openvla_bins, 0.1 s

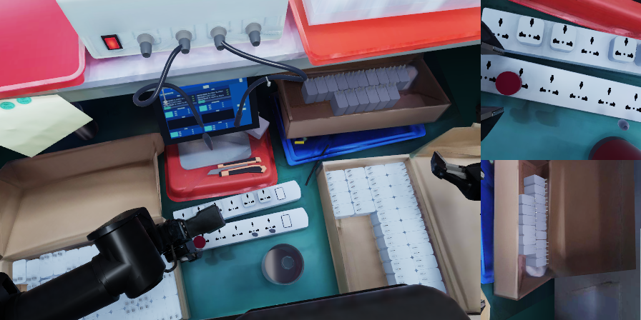R 458 -24 694, -11 -66 75, 99 -12 4, 107. L -120 201 813, 23 24 94, 39 87 -31, 56. Camera 918, 0 -35 -94

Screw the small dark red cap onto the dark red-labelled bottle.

128 128 128 128 128 128 255 130 130 134 128 128 128 134
